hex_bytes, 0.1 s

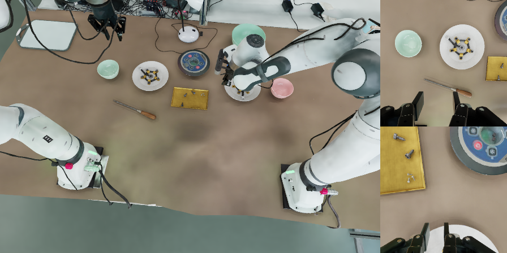R 195 952 680, -18 97 16, 22 -12 97, 25. L -301 660 683, 0 100 0, 100 0 -7, 46. Camera 1044, 1 92 40, 100 -1 0

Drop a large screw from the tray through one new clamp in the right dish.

8967B78287D185987EB798008008008008008007BD
